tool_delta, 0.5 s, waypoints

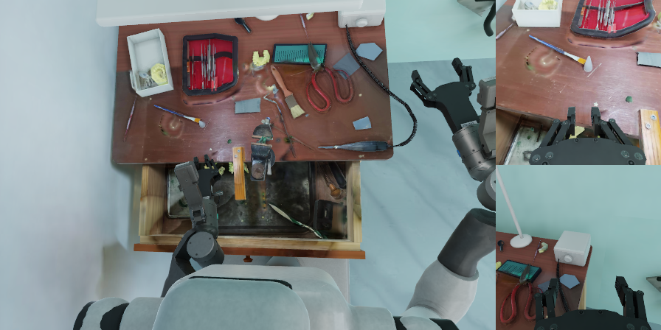R 264 748 293, -24 25 94, 97 1 25, 72. L -253 934 158, -19 50 85, 98 1 21, 21. Camera 973, -14 98 15, 99 14 0

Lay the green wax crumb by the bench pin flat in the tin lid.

L512555528482484511501
